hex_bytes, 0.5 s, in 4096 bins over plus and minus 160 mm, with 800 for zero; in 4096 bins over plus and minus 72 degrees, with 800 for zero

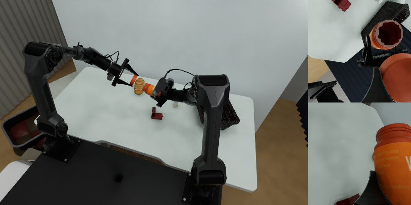R 11 661 719, -65 46 61, 44 -42 79, 54. L -99 580 721, 83 56 -8, 47 -60 65, 52. Camera 846, 0 72 70, 100 -1 0

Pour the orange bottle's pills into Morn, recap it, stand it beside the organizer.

57C8308B07CE6AB845DCC7F58057FF800800800925
